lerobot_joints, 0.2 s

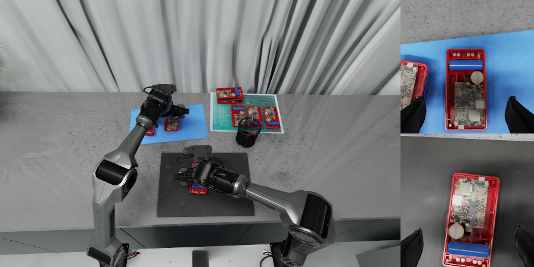R joints 59 95 -79 -20 64 61, 233 3 70, 40 6 -91, 10 -100 -3, 84. L joints -24 118 -116 10 64 -26, 497 124 90, 55 -2 -84, -2 -100 1, 76. Camera -95 18 821, 56 -2 -83, -1 -100 2
{"right_j1.pos": 59.4, "right_j2.pos": 95.4, "right_j3.pos": -78.9, "right_j4.pos": -19.5, "right_j5.pos": 63.7, "right_j6.pos": 61.0, "right_grip.pos": 85, "left_j1.pos": -24.1, "left_j2.pos": 118.1, "left_j3.pos": -115.6, "left_j4.pos": 9.6, "left_j5.pos": 63.7, "left_j6.pos": -26.2, "left_grip.pos": 77}

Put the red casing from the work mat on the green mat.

{"right_j1.pos": 60.1, "right_j2.pos": 97.6, "right_j3.pos": -77.7, "right_j4.pos": -26.2, "right_j5.pos": 62.7, "right_j6.pos": 69.4, "right_grip.pos": 85, "left_j1.pos": -24.0, "left_j2.pos": 122.1, "left_j3.pos": -116.3, "left_j4.pos": 11.1, "left_j5.pos": 60.8, "left_j6.pos": -27.4, "left_grip.pos": 70}
